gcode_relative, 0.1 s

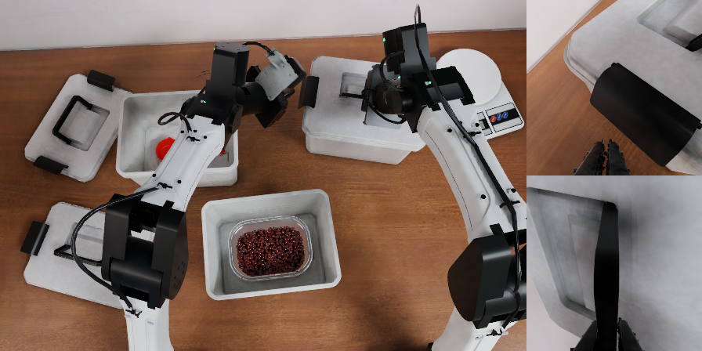R 489 -153 177, 47 16 -87, -88 17 -45, 7. L 528 -6 148, 45 -68 -58, -86 -51 -6, 0. Camera 82 26 913, 33 3 -94, -3 -100 -4

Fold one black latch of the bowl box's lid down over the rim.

T1 G91 G1 X1.2 Y-0.2 Z0.1 A0.0 B0.0 C0.0 S0.0
